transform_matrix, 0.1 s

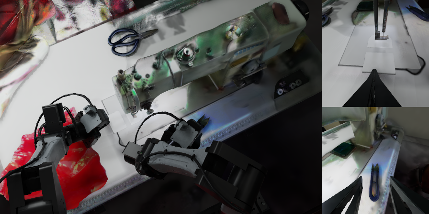R 254 -219 96, 39 -79 -47, -89 -45 1, 54. L 419 1 12, 11 -80 -58, -99 -12 -3, 0. Camera 35 -14 1053, 32 -15 -93, -43 -90 0
right matrix: 0.224 -0.893 0.390 0.254 -0.418 -0.450 -0.789 -0.219 0.880 0.013 -0.474 0.096; gripper: 0.054
left matrix: 0.045 -0.992 0.115 0.419 -0.584 -0.119 -0.803 0.001 0.811 -0.031 -0.585 0.012; gripper: 0.000

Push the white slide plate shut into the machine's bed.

right matrix: 0.225 -0.893 0.390 0.254 -0.418 -0.451 -0.789 -0.219 0.880 0.015 -0.474 0.096
left matrix: 0.094 -0.992 0.079 0.405 -0.624 -0.121 -0.772 -0.007 0.776 0.023 -0.631 -0.012
